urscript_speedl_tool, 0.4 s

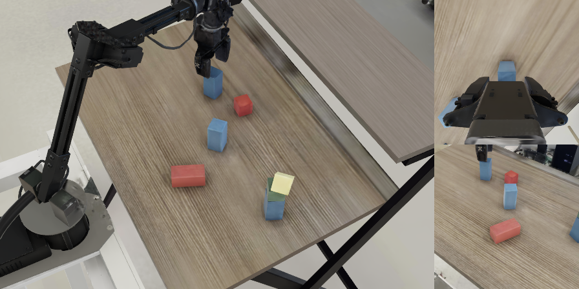R -2 784 871, 1 100 -1, 57 0 82, 50. Camera 870, 0 76 64, 100 -1 0

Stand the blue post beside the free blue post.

speedl(in_tool([0.002, -0.001, 0.046, 0.01, 0.00, -0.02]), a=5)
rq_move(1)
